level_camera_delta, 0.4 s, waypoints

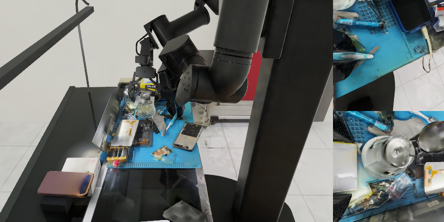R -95 598 1002, -7 90 -43, -99 -2 12, 89. L 43 585 905, 14 94 31, 92 0 -40, 13. Camera 611, 0 54 84, 100 0 0

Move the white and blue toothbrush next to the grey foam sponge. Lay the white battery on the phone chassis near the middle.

R501494501500500500486 L500494500500500500487
